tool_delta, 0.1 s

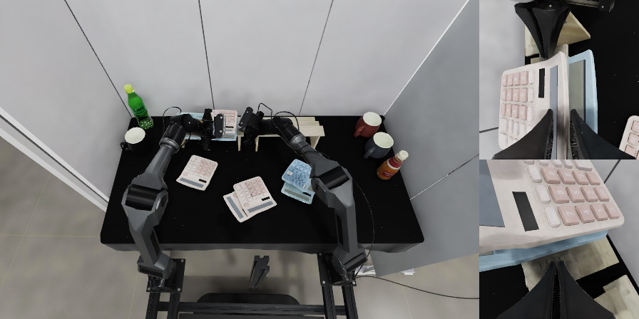R 6 853 634, -61 67 43, 40 -22 89, 0. L -86 805 587, 44 78 44, -6 51 -86, 13. Camera 985, -1 87 50, 100 1 0

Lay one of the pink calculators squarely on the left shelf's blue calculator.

R488495507502497500500 L501501499500500501487
